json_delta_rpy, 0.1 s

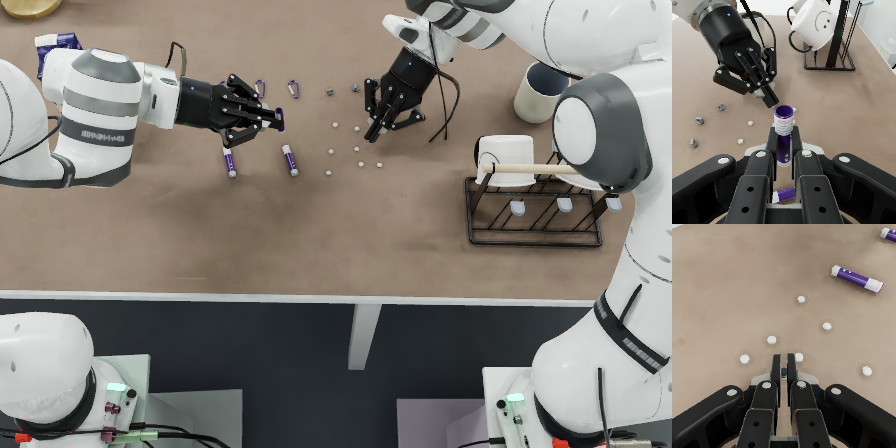R 458 -93 37, -58 49 -65, 65 76 0, 7. L 422 76 133, 6 -91 -41, -100 -6 0, 12. Camera -146 -27 998, 40 0 -91, 2 -100 1

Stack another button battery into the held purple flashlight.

{"right": {"position": {"x": 0.6, "y": 14.5, "z": 18.1}, "grip": 0.00}, "left": {"grip": 0.00}}
